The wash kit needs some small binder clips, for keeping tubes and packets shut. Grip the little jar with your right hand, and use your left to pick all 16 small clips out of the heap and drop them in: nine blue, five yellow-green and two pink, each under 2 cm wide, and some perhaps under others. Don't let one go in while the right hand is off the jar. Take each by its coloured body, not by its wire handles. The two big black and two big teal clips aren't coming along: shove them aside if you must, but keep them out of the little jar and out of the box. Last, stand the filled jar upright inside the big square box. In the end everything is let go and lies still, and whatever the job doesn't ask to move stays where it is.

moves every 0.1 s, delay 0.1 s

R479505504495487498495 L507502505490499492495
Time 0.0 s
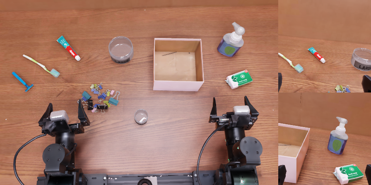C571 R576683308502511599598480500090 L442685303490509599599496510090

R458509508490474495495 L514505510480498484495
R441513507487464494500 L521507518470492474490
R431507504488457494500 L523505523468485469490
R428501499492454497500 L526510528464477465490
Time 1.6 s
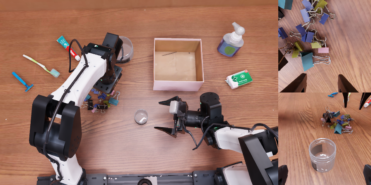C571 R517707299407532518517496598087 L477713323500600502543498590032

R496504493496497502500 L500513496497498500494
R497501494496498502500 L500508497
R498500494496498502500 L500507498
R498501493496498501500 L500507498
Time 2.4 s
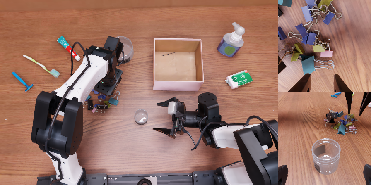C571 R516708298406531515515500599087 L477716321500600500542500591026

hold
hold
hold
hold
L500496499500514500531
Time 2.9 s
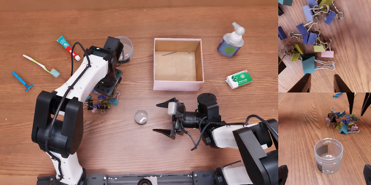C571 R515708298406531514515500599087 L477716321500600500542500591026

L500492497500528500531
L500486495500546500514
L501479494501559499500
L502471493502569499500
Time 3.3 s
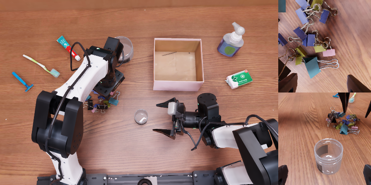C571 R515708298406531514515500599087 L475716319499600496568503573057

L503464494504575497500
L504460496505577496500
L506460496506577496500
L507467497506571496500
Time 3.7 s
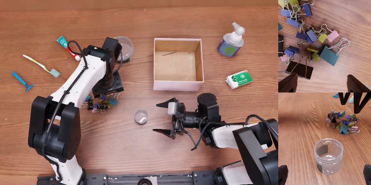C571 R515708298406531514515500599087 L472709316499600494599501513057

L508474496506564496500
L506495499506545497500
L505515499505528498500
L503521497502516499500
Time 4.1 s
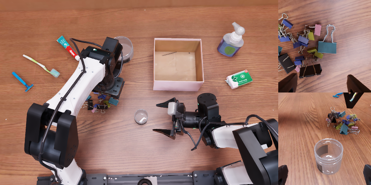C571 R515708298406531514515500599087 L472710317501600498594498467057

L502517496501510500500
L503507498501507500500
L502503498500506501500
L503499499500505501500
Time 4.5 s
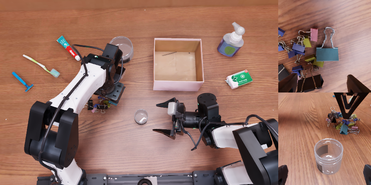C571 R515708298406531514515500599087 L472714316501600498593498462057

L503499499501505501500
L503499500501504500500
L503498499501504500500
L502498500501503500500
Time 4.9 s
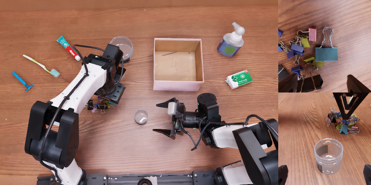C571 R515708298406531514515500599087 L472714316501600498592498460057

L502498500
L501498500
hold
L500498501
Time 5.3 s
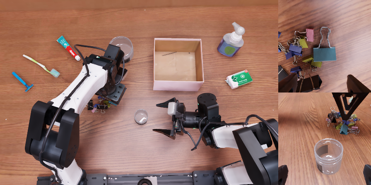C571 R515708298406531514515500599087 L473714316501600498591498459057

L500498501
L500498501
L500498501
hold
L500498501
R496506501 L502510503
R492512503 L503521504500498500500
R486522504497501499500 L502531500
R482528507496502499500 L500539496496498501500
R477528510495503498500 L499536493495498502500
